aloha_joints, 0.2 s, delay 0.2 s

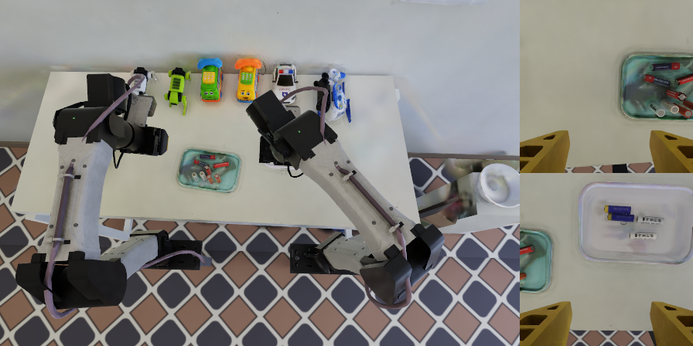R joints 38 78 76 -73 12 38, 237 -86 204, 32 0 -95, -2 -100 -1, 52. L joints 5 71 70 -71 4 9, 256 241 200, 32 -3 -95, -9 -100 0, 51. Camera -37 -38 855, 32 1 -95, 3 -100 0
[0.079, 1.238, 1.219, -1.231, 0.069, 0.163, 0.54, 0.656, 1.370, 1.331, -1.276, 0.203, 0.655, 0.55]

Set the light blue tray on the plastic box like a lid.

[0.031, 1.211, 1.076, -1.135, 0.047, 0.129, 0.39, 0.828, 1.515, 1.316, -1.191, 0.252, 0.904, 0.39]
